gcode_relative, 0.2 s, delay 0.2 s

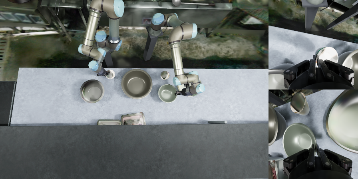R -777 -216 95, 13 34 -93, -32 -88 -37, 10. L -357 386 115, -4 -20 -98, -18 -96 20, 7. Camera -861 341 1600, 18 -11 -98, -35 -94 4

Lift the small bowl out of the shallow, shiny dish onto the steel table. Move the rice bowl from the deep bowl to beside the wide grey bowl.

T1 G91 G1 X0.2 Y-0.6 Z0.3 A-0.2 B0.0 C0.0 S0.3
T2 G91 G1 X-0.7 Y0.2 Z0.3 A0.1 B0.0 C-0.1 S0.0
